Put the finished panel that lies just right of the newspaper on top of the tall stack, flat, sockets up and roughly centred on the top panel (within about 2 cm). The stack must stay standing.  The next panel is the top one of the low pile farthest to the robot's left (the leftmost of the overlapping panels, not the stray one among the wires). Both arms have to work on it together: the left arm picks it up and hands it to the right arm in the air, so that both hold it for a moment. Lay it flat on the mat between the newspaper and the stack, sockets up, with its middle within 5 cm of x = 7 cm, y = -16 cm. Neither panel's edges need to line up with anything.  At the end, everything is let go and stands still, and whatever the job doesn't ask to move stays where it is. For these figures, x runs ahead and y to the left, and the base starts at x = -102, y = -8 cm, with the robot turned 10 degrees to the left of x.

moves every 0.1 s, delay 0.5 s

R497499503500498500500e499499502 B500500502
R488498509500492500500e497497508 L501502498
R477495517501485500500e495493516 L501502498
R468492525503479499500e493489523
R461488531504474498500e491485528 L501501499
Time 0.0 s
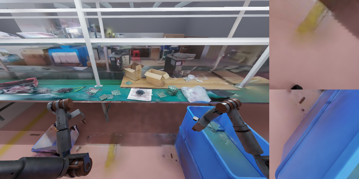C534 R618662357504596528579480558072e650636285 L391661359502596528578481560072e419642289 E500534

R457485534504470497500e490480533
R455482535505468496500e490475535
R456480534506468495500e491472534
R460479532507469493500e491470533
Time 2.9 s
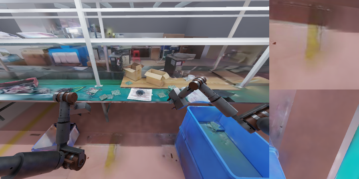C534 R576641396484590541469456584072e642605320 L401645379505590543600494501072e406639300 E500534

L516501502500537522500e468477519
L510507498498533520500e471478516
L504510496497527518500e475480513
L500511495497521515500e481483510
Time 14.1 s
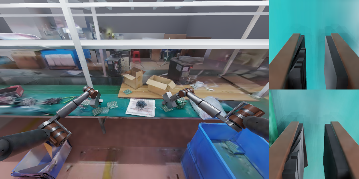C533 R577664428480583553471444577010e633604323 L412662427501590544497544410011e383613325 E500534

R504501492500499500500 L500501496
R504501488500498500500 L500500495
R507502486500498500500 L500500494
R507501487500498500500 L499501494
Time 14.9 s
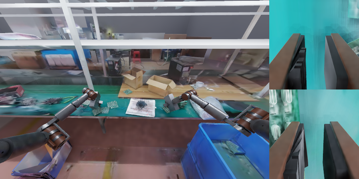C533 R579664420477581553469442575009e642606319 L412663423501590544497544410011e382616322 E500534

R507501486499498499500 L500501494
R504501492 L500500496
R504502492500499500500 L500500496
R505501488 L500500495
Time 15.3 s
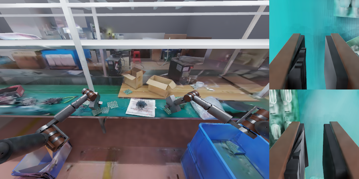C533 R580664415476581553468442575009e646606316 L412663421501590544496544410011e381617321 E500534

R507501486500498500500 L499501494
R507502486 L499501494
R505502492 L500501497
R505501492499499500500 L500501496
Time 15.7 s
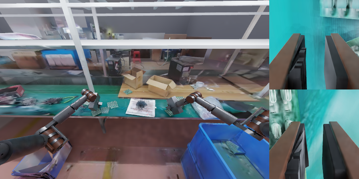C533 R582664411476582552465442574009e651606314 L412663419501590544496544410011e380619320 E500534

R506501488 L500500495
R507501487500498500500 L500500494
R507502486 L500500494
R505502491 L500501496
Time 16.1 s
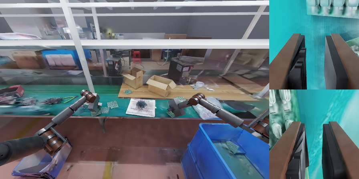C533 R584663406474581552464442573008e656606311 L412663417501590544496544410011e379620318 E500534

R502498497 L500495499
R501493500 L500488501
R500492500 L500486501
R500492501 L500486501
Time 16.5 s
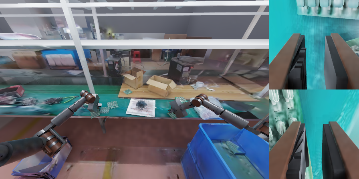C533 R586663401472581551463442572008e660605309 L412663415501590544496544410011e378621318 E500534

R499491502 L500486501
R500493501 L500489501
R501496497501504500506 L500495495502501500504
R502498492502508500506 L499499489504501500500
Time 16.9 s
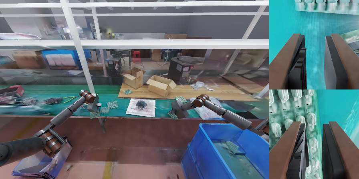C533 R587663399473582550462443573008e661604308 L412661414501590543496543410011e378621318 E500534

R503498491502509500500 L498501486504501499500
R502499494501506500500 L499501490
R501499494502505500505 L498501491503500500505
R502498492502508500505 L499500488504501500505
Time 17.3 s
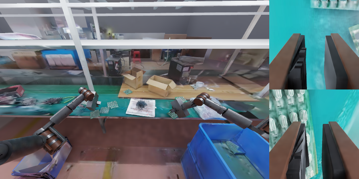C533 R587660399474582551463443573010e662603308 L412655414501590544496544410012e378620319 E500534

R503498491502510500500 L499501485504501500500
R501499494502506500500 L499501491
R501500494502505500505 L499501491502501500505
R502498492502509500505 L499500487503501500505
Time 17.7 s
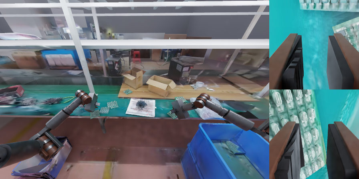C533 R588659396479581555472441576015e663604307 L412655410503587549495549413016e374624314 E500534

R502498490502510500500 L499501485504501500500
R500499494501505501500 L499501491
R501499494501505501505 L499501491502501500505
R502498493502508500505 L499499489503501500505
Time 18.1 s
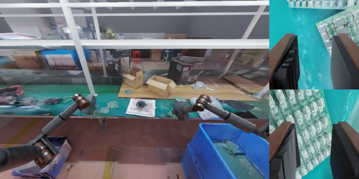C533 R590659393487579560481439577020e663605306 L412655405503585553494553415020e372628308 E500534

R501499492502507500500 L499501488503500500500
R500499494501506500500 L499500490503500499500
R501499494501506500505 L499501491503501499505
R500498495502506501505 L499501492503501500505
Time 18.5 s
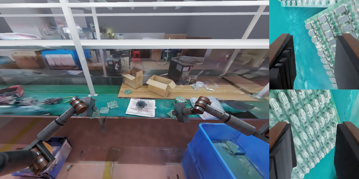C533 R591658390493578562490437577025e662608305 L411654400504582557493557418025e369632303 E500534

R501499495501505500500 L500501492
R500500495501505500500 L500500492502500500500
R500499496501504501500 L499499493
R500500496501503500500e499498502 L499501494501501500500
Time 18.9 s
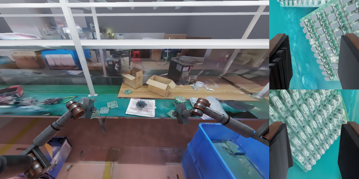C533 R592657387500577564498436577029e660610305 L411654396505579561493561421029e367634298 E500534

R501500497501503500500 L500500496
R500499498500503500505 L500500496501500500505
R500499498500503500505 L500500496502500500505
R500499498501502500500 L500501496
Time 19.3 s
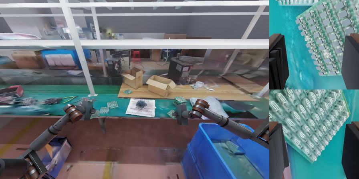C533 R592657385505575566505434575032e658612305 L410654393506577563493564423032e365636294 E500534

R501499497501502500500 L500501496
R500499498501502500500 L500500497501500500500
R500500498500502500500 L500500497e503505493
R500500498500502501500e500496503 L499500497
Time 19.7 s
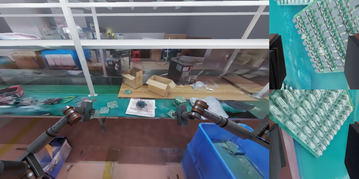C533 R592657384509575566509434574037e657612305 L410653391506576565492565425037e364637292 E500534

R500499499e501495503 L501500497501501500500
R501499499501502500500 L500500498
R501500498 L500501497
R500500498500501500500 L500500497
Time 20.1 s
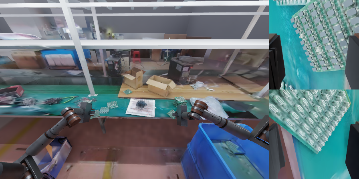C533 R593656383511574566511433573037e656612306 L410654390506575566492566425037e364638290 E500534

R500500499500502500500 L500500498501500499500
R500499499 L500500498
R500499498501502500500e500495504 L499501497
Re500494504 L499500498501500500500
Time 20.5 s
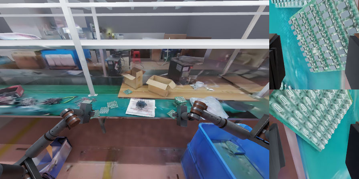C533 R593656382512574567513432572037e656612306 L410654389507574567492567426037e364639288 E500534

R500499499500501500500 L500500498
hold
hold
hold
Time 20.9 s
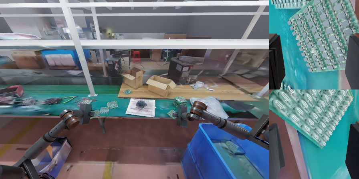C533 R593656382513574566515432572037e655612306 L411654388508574567492567427037e364640287 E500534

hold
R498501506499496499500 L498501505499498500500
R495501511497492499500 L497502510498495500500
R495501513496491500500 L496502513497493500500
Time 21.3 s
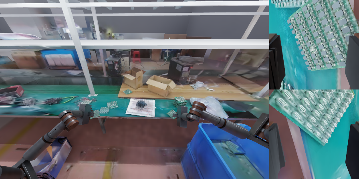C533 R593656381514573566516432572037e655611307 L410654387507573568492568427037e364640286 E500534

R497501511497493500500 L497501511497494499500
R498501511497493499500 L498500511498495499500
R495501512497491499500 L497501512497494500500
R495501513497491499500 L497502512497493500500
R497501511497493500500 L498501510498494499500
R497501511497493500500 L497501510498495499500
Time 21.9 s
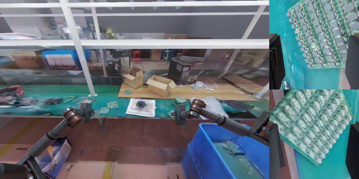C533 R590657385506576564506435576037e656608309 L409655391502576565498565424037e368639291 E500534

R496501512497491499500 L496501512497494499500
R495501513496491499500 L496501513497493500500
R496500511497493500500 L498501511498494500500
R496500511497492500500 L498501511498495499500
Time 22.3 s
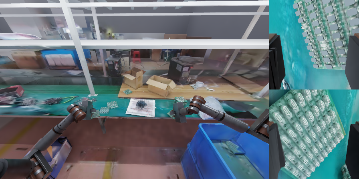C533 R588657390500579561496439579037e657606310 L408655395497578562505562422037e371638296 E500534

R495502512496491499500 L496502512497494499500
R495501513497491499500 L496501512497493499500
R495500510497492500500 L498500510497494500500
R496500511497493500500 L497501510497495500500
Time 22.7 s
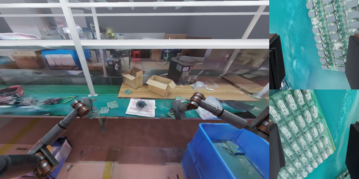C533 R586658395493582557485443581037e657603312 L406656400492581559512559420037e376636301 E500534

R494501513497492500500 L497501512498494499500
R494501513496491499500 L496501513497493499500
R495501510497492499500 L497501511497495500500
R494500511497492500500 L498501510498495500500
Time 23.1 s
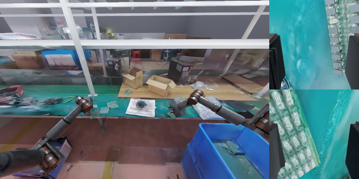C533 R585658400487585552474447581037e655601314 L404657405488583554520556419037e380633306 E500534

R495501512496491500500 L497503510498494499500
R494501513496491500500 L497503511497493499500
R495501509497493500500 L498502508498495500500
R496505505499497500500 L500504504
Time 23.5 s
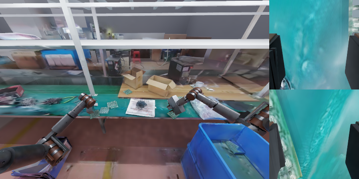C533 R583659405482587545463451579037e651600317 L403658410483585549528552419037e384629311 E500534

R498511503500498500500 L500510501
R500511500 L500510499
R501509498 L501507498
R503505496 L501503497
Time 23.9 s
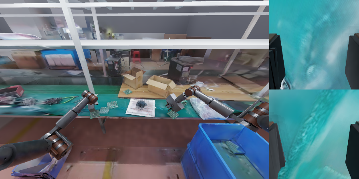C533 R582660409477590538452456576037e646599321 L401659414480587544535549420037e387625315 E500534

R504502494 L501501496
R505501493 L501501496
R505500493 L502500496
R505500492 L502500497
